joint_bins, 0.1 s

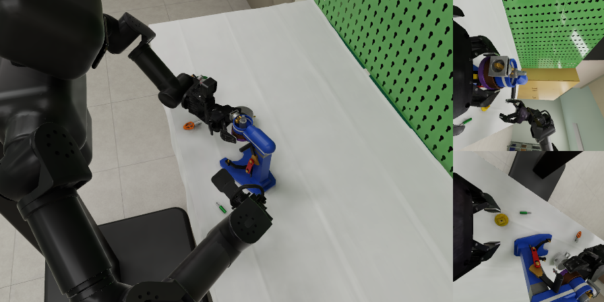R joints -35 -58 62 -102 7 3 51, 424 -172 103, 14 48 -87, 86 37 34, 66. L joints -38 47 -89 -81 55 -39 -9, 473 66 165, 56 -83 1, -83 -56 1, 72. Camera 242 -662 1050, 14 60 -79, 97 -23 0

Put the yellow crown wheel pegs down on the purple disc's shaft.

131 132 124 132 122 136 132 160 128 128 128 128 128 128 128 145
